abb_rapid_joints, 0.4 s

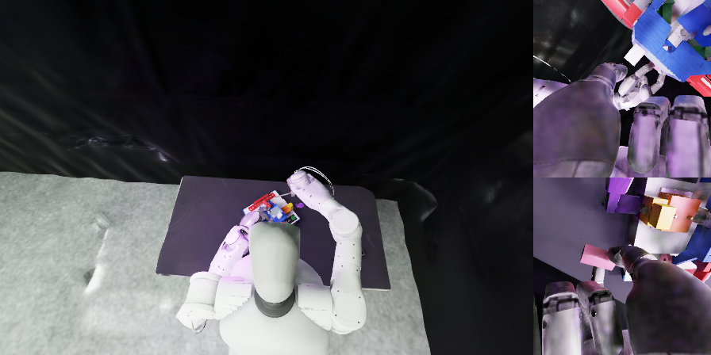R joints 95 -12 -22 48 -83 31 -10, 595 -87 105, -17 -11 -98, -98 -5 18, 13, tips -35 -86 194, -35 -109 197, -18 -75 99, 1 -78 91, 19 -87 80. L joints 0 -20 71 115 -122 6 -16, 419 29 156, 34 -81 -48, 93 37 3, 30, tips -44 77 197, -42 114 197, -17 75 101, 3 76 93, 21 82 84. Camera -86 36 1324, 53 2 -85, 8 -100 2
T_ROB_R: MoveAbsJ [94.6,-11.5,-22.4,47.5,-83.2,31.0,-9.8], vmax, fine, tool0;
T_ROB_R: g_MoveTo 12.8;
T_ROB_R: Set_thumb [-34.7,-86.0,194.2];
T_ROB_R: Set_index [-35.2,-109.4,196.8];
T_ROB_R: Set_middle [-17.6,-74.7,98.9];
T_ROB_R: Set_ring [1.1,-78.3,90.5];
T_ROB_R: Set_little [19.3,-86.8,80.1];
T_ROB_L: MoveAbsJ [0.0,-19.7,70.8,114.7,-121.9,6.2,-16.0], vmax, fine, tool0;
T_ROB_L: g_MoveTo 30.0;
T_ROB_L: Set_thumb [-44.1,76.9,196.7];
T_ROB_L: Set_index [-42.1,114.2,197.4];
T_ROB_L: Set_middle [-16.6,74.8,100.8];
T_ROB_L: Set_ring [2.8,75.5,92.7];
T_ROB_L: Set_little [20.6,82.5,84.1];

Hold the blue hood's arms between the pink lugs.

T_ROB_R: g_MoveTo 9.4;
T_ROB_R: Set_thumb [-35.2,-85.2,194.7];
T_ROB_R: Set_index [-35.3,-109.6,196.9];
T_ROB_L: MoveAbsJ [-0.6,-20.2,71.6,115.9,-121.7,6.4,-16.5], vmax, fine, tool0;
T_ROB_L: g_MoveTo 32.8;
T_ROB_L: Set_thumb [-44.0,77.1,196.6];
T_ROB_L: Set_index [-42.0,114.2,197.4];
